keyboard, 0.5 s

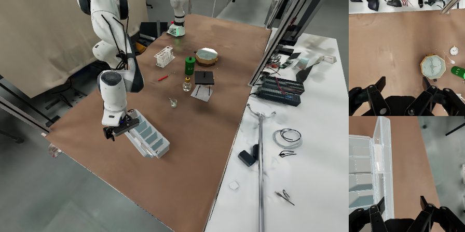R -296 658 333, -19 97 -17, -70 -26 -67, 80. L 504 413 1459, 0 100 -6, -55 -5 -84, 88. Camera 857, -1 82 57, 100 2 0

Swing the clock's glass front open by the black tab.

R> f1 s1 x1
